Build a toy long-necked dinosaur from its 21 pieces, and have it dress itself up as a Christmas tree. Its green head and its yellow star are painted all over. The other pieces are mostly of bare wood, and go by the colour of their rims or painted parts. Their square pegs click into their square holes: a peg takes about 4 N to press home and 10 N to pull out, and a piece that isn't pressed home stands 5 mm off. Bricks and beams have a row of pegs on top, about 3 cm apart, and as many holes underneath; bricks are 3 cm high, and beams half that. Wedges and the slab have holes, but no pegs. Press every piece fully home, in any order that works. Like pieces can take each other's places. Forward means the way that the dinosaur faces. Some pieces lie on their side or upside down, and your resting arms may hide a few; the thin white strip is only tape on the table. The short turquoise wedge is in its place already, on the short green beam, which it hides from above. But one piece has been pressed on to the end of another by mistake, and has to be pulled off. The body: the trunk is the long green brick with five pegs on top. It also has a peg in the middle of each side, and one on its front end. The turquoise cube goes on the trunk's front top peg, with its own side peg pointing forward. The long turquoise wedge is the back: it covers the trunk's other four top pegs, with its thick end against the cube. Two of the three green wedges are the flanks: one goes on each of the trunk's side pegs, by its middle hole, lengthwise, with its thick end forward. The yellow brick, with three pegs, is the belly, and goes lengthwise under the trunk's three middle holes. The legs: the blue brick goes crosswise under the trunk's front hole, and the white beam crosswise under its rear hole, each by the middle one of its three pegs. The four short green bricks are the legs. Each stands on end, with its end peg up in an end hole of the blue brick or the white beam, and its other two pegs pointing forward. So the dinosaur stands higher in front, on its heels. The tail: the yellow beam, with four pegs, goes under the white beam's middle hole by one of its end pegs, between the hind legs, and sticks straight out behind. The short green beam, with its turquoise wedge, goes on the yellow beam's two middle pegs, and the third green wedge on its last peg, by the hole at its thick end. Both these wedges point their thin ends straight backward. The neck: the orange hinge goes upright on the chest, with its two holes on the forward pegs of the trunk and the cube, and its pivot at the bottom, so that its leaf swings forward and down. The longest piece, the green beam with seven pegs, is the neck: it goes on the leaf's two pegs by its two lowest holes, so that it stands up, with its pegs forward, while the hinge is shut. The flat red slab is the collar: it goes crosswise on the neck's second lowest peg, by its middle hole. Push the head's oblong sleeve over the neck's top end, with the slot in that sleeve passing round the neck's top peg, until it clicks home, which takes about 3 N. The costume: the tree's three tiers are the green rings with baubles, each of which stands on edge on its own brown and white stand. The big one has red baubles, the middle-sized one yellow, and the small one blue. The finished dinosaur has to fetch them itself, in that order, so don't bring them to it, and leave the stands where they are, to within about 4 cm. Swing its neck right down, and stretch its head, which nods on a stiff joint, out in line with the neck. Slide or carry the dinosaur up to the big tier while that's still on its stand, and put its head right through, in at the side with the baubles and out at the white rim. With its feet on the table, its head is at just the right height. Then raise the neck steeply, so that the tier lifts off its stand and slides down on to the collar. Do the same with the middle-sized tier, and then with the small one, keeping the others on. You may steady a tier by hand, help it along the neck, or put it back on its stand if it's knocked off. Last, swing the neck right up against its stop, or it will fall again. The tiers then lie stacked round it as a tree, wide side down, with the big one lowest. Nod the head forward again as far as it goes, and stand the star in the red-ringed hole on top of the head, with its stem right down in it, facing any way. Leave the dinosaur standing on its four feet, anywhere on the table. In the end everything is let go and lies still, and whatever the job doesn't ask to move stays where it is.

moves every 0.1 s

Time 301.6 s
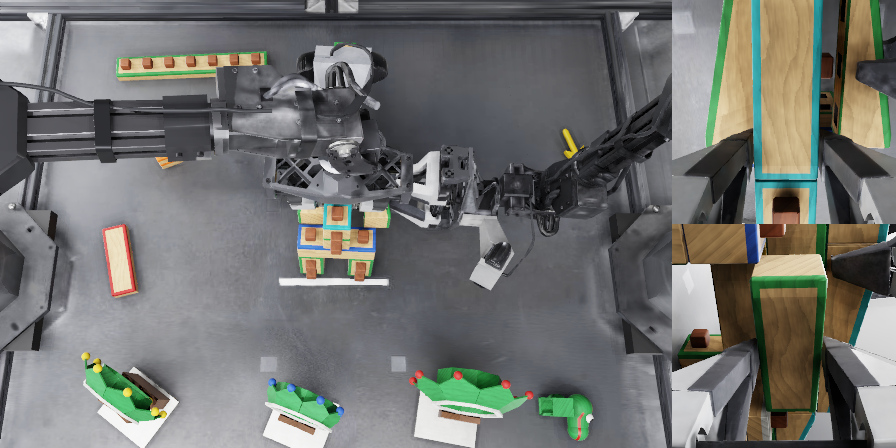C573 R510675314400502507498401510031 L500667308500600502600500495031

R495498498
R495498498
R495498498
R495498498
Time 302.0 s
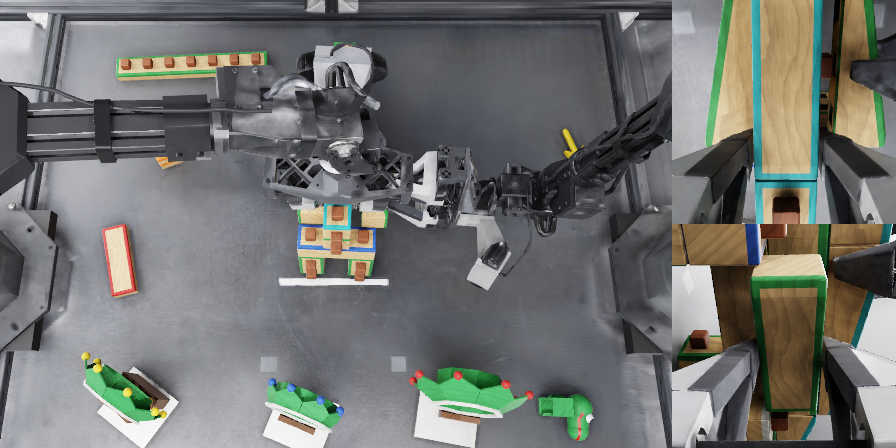C573 R509675314400503507498401510031 L500667308500600502600500495031

R496498498
R496497498
R497497498
R497497498
R498497498
R498497498
R498497498
R498497498
R498498498
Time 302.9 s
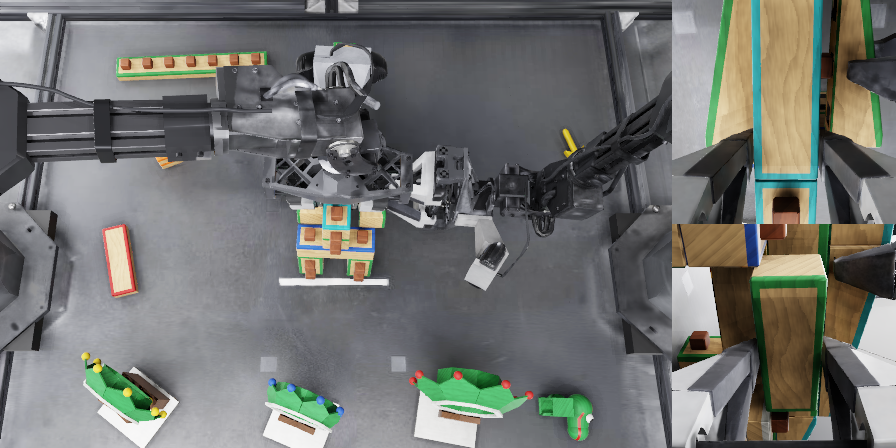C573 R508675314400503507498401511031 L500667308500600502600500495031

R499498499
R498497499
R499498499
R505498499
R512498499
R517498498
R519500499
R519500501
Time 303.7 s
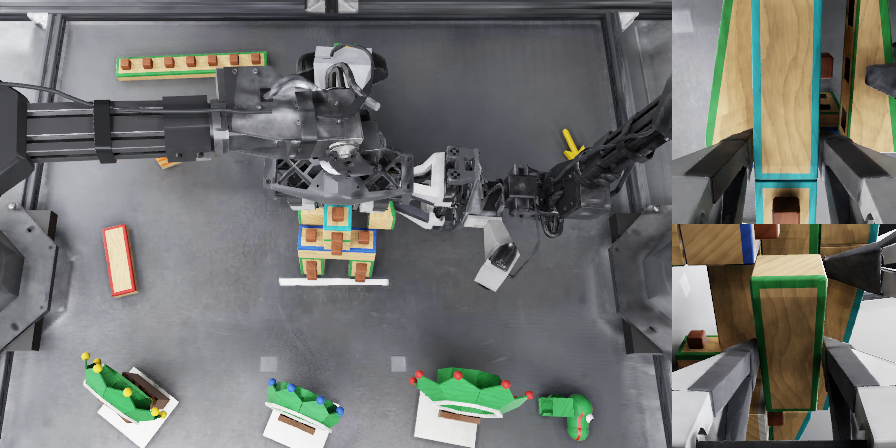C573 R511674313400501506500401511031 L500667308500600502600500495031

R517501501
R515501501
R514501501
R513497503500501500490
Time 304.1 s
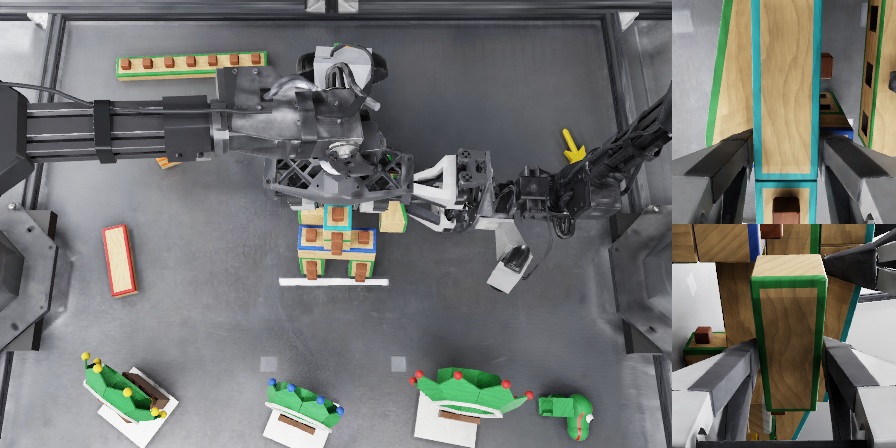C573 R515674312400501505500401511031 L500667308500600502600500495031

R513495504
R510495505
R508497505
R507500504
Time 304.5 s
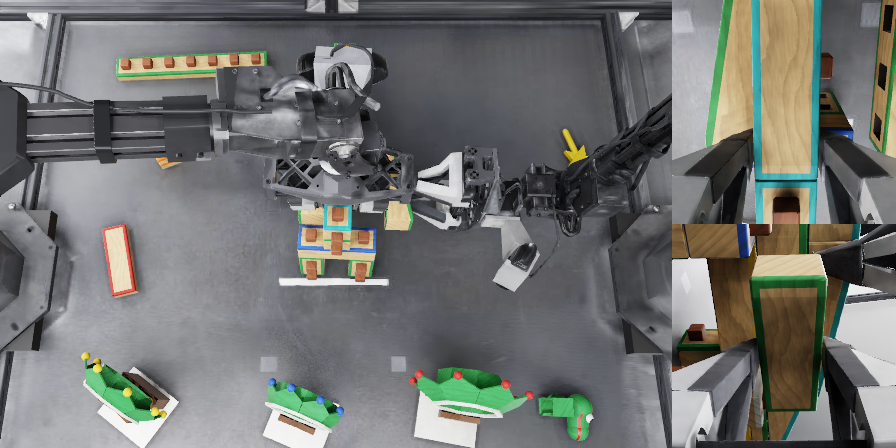C573 R516673313400500504501401511031 L500667308500600502600500495031

R507501504
R507501504
R506500504
R505500503
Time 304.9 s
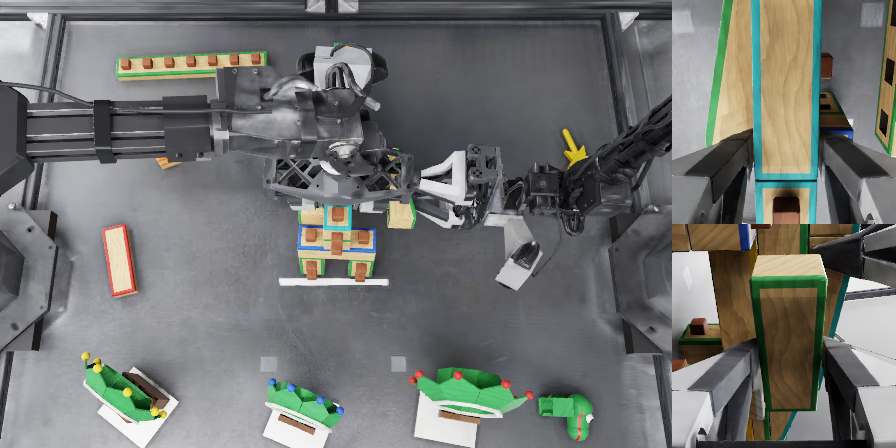C573 R517673313400501505500401511031 L500667308500600502600500495031

R503500501
hold
hold
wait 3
R493500500
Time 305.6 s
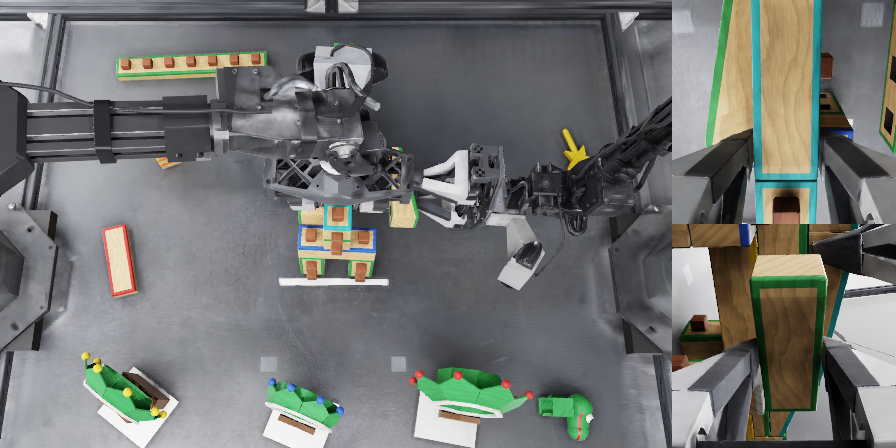C573 R518673314400501506500401511031 L500667308500600502600500495031

R488500499499500500490
R488500498
R487500497
R487500498
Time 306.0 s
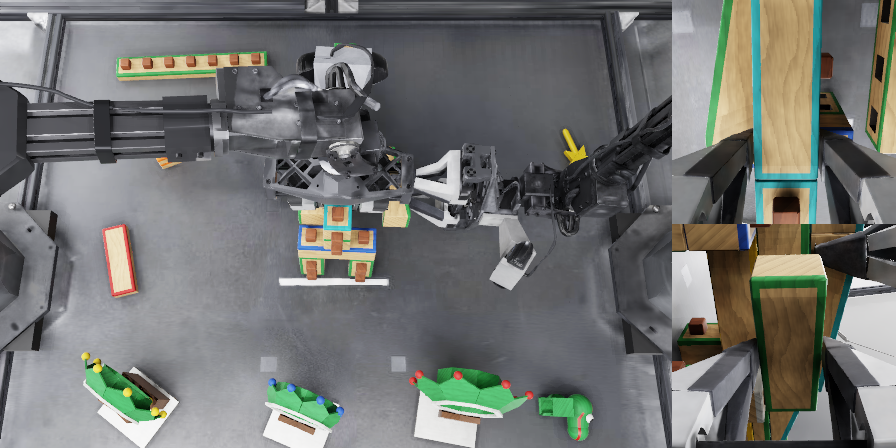C573 R515673314400501507500401511031 L500667308500600502600500495031

R487501498
R489502497
R490504498
R489505497
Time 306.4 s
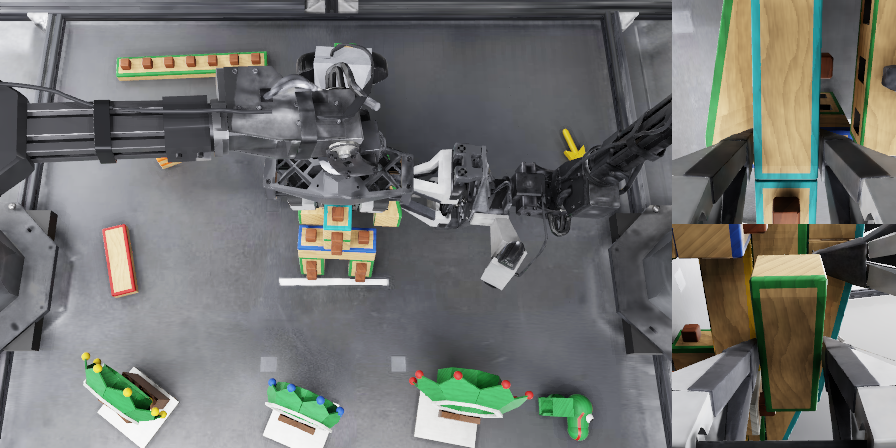C573 R512673314400500507500401511031 L500667308500600502600500495031

R488507497
R491506496
R494505497
R496504498
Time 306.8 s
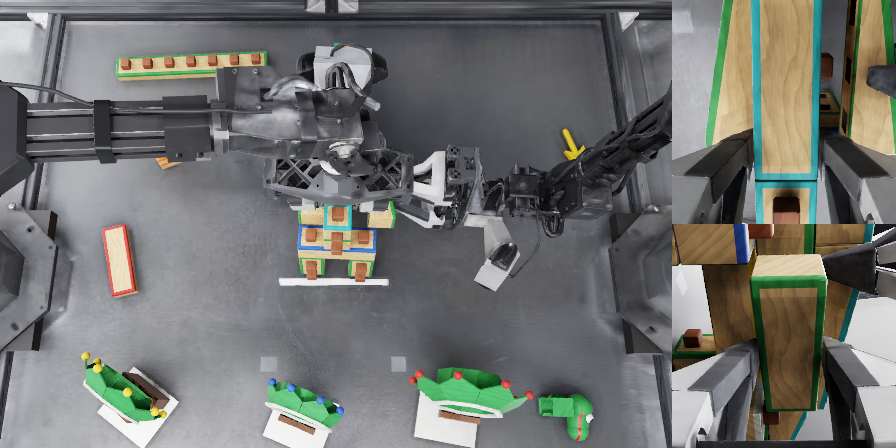C573 R511674314400501507500401511031 L500667308500600502600500495031

R495503498
R495503498
R496504498
R497503498
R498502498
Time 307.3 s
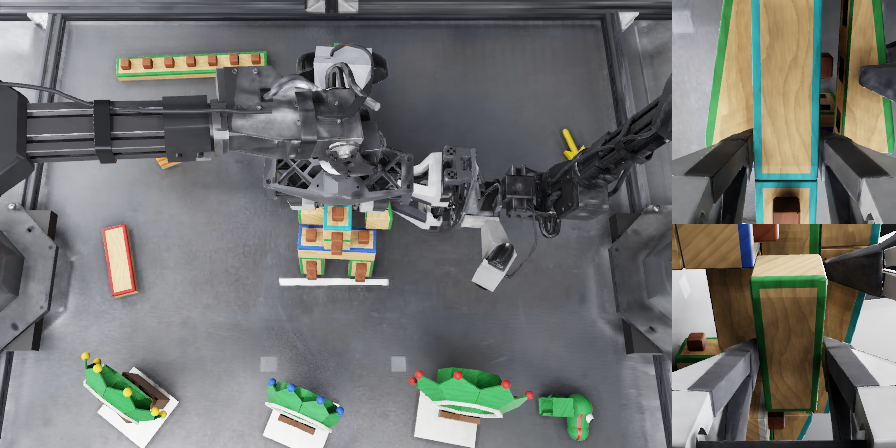C573 R510674314400501506500401512031 L500667308500600502600500495031

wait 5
R500500499
R500500500
R498500500
R498500500
R497500500
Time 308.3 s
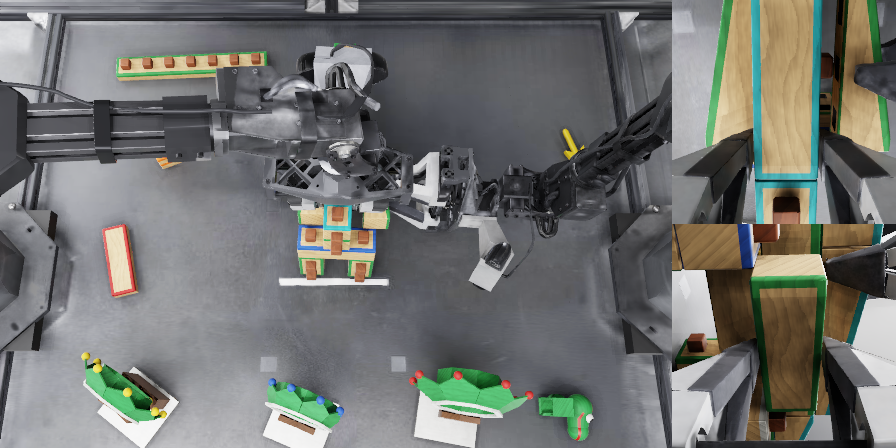C573 R509674314400501506500401512031 L500667308500600502600500495031

R497499500
R497499499
R497499499
R496499499
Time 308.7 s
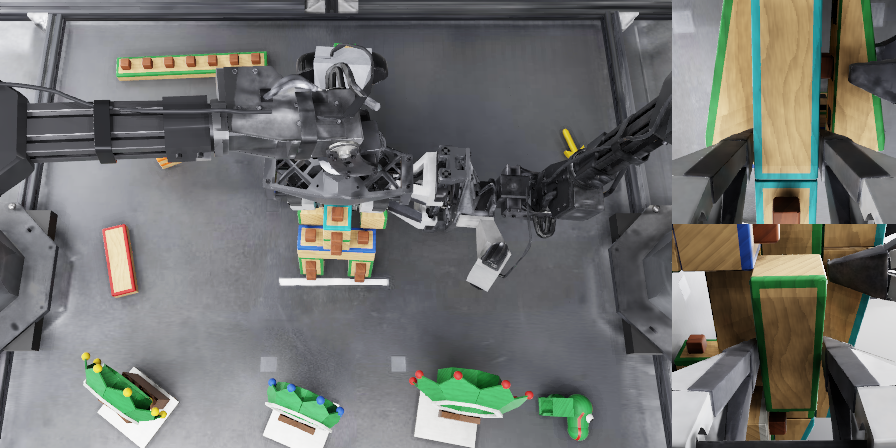C573 R509675314400501507499401512031 L500667308500600502600500495031

R498499499
R498499499
R498499499
R498499499
hold
R498498499
R498498499
R498499499
R502498499
R505498499
R508499499
R510499499
R509500500
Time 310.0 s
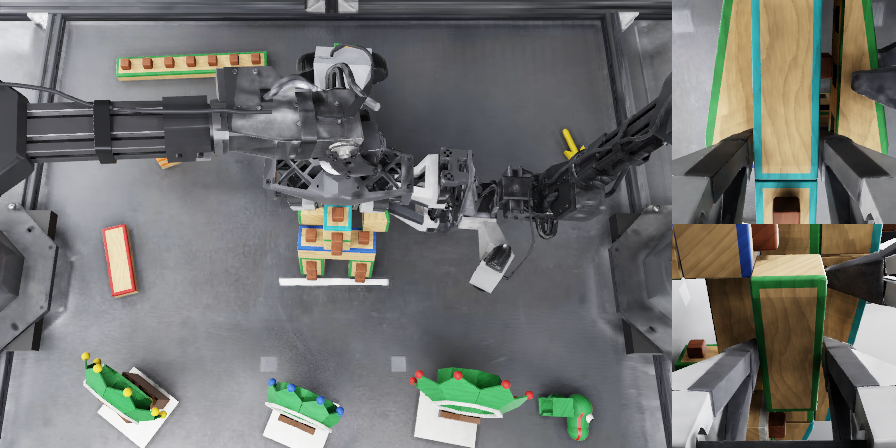C573 R509674313400501505500401512031 L500667308500600502600500495031

R504498503
R501498504500500500490
R501499504
R501498504
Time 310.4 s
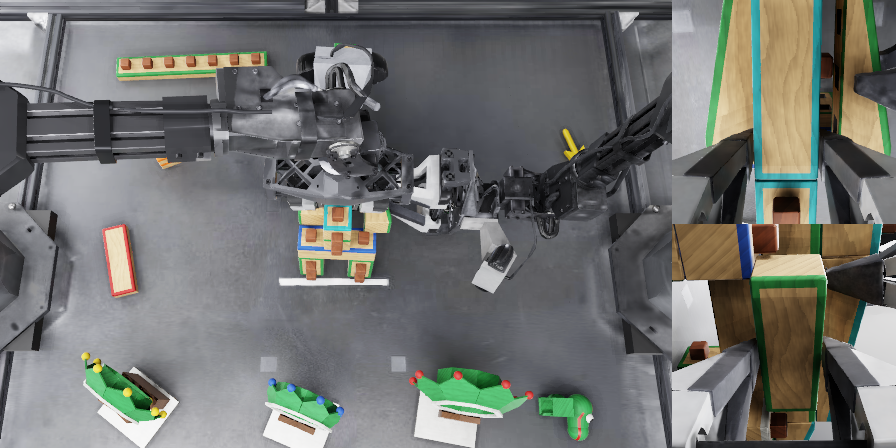C573 R509674312400501504500401513031 L500667308500600502600500495031

R502498505
R502498504
R502498504
R502499505
R502498504
R502498504
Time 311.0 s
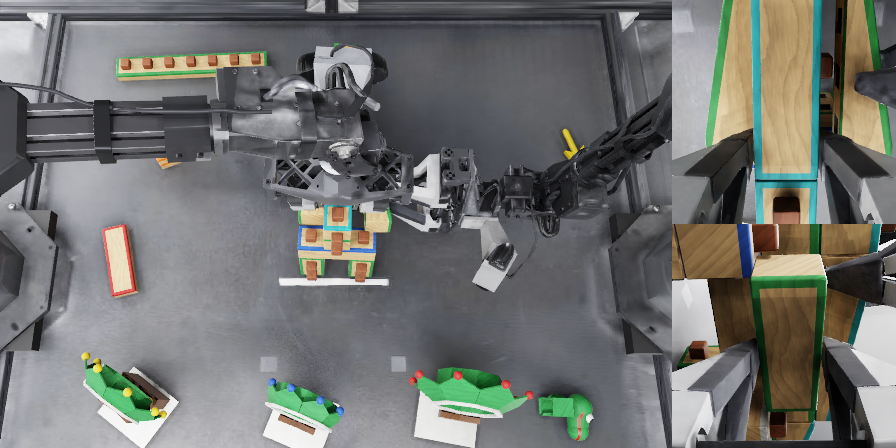C573 R510674313400501504500401513031 L500667308500600502600500495031

R501499503
R501499502
R500498502
hold
